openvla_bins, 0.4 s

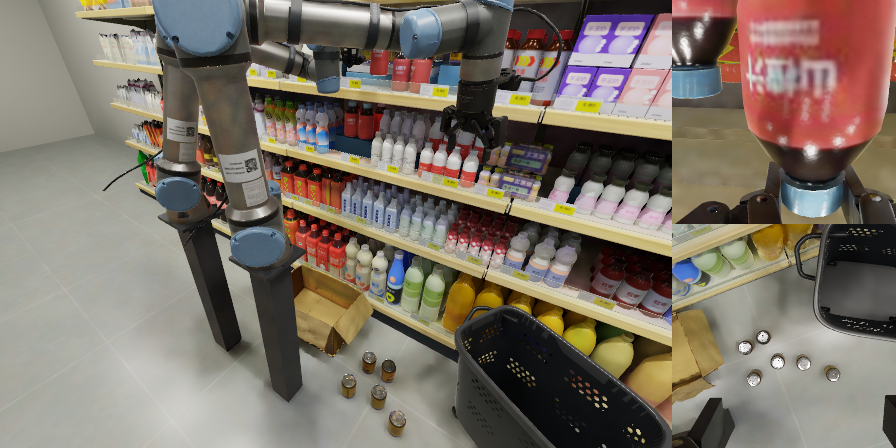R 312 -161 709, 13 78 61, 57 45 -69, 88. L 157 -662 1009, 71 -43 56, -71 -38 59, 33. Camera 1298, 0 -84 -54

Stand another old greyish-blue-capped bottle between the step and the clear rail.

128 128 128 128 128 128 254 79 168 104 128 133 132 0
